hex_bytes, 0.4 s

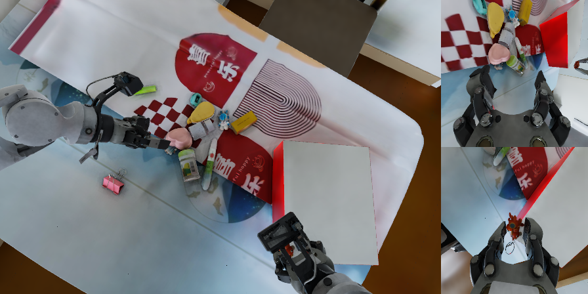R 130 599 -61, -28 87 42, 84 1 54, 36. L -146 631 167, 70 71 5, 64 -59 -49, 83. Camera 754, 0 97 22, 100 0 0

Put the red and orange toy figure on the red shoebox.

76DA3F7867CC804868C2483C7B68CA8E97388614D8
